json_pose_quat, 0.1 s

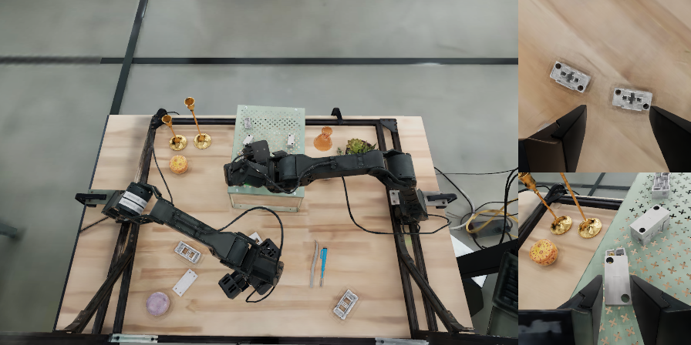R 113 57 188, 65 44 -62, 38 -90 -24, 20. L -195 31 54, -11 -19 -97, -66 75 -7, 47. Camera -310 10 1022, 42 1 -91, 1 -100 -1
{"right": {"position": [0.113, 0.057, 0.188], "rotation": [0.189, -0.892, -0.129, -0.390], "gripper": 0.020}, "left": {"position": [-0.195, 0.031, 0.054], "rotation": [0.087, 0.346, -0.931, 0.071], "gripper": 0.047}}

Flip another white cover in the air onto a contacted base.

{"right": {"gripper": 0.000}, "left": {"position": [-0.204, 0.037, 0.044], "rotation": [0.063, 0.297, -0.952, 0.027], "gripper": 0.048}}
